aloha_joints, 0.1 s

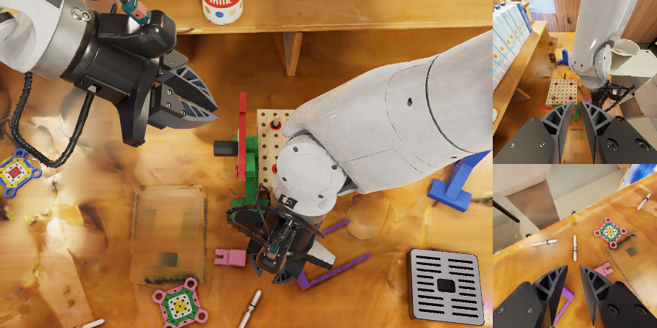R joints 39 -91 -64 -112 58 -22 30, 232 -4 94, -37 22 -90, 51 86 0, 21. L joints -54 -34 45 -108 -79 23 -58, 360 74 350, -1 -69 -72, -100 1 1, 22. Camera 94 39 784, 42 -1 -91, -4 -100 0
[-0.949, -0.587, 0.789, -1.882, -1.379, 0.404, -1.015, 0.24, 0.684, -1.596, -1.116, -1.954, 1.013, -0.390, 0.530, 0.23]

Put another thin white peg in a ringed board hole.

[-0.949, -0.587, 0.789, -1.882, -1.379, 0.404, -1.015, 0.23, 0.661, -1.605, -1.122, -1.940, 1.004, -0.386, 0.518, 0.25]
